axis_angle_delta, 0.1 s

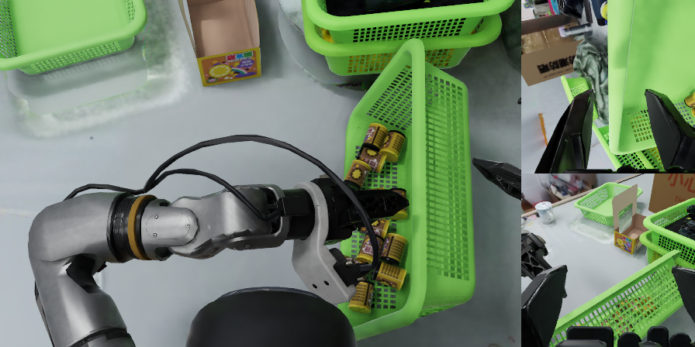R 257 -202 363, 57 75 -35, 79 -62 -4, 78. L 223 -106 258, 22 -88 -43, 5 44 -89, 37. Camera 7 3 862, 39 4 -92, 2 -100 -3

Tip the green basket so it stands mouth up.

right position: 0.1 -0.2 0.4; rotation: -0.24 -0.92 -0.31 1.2; gripper: 7.9
left position: 0.1 0.0 0.1; rotation: -0.58 -0.53 0.62 0.2; gripper: 3.7
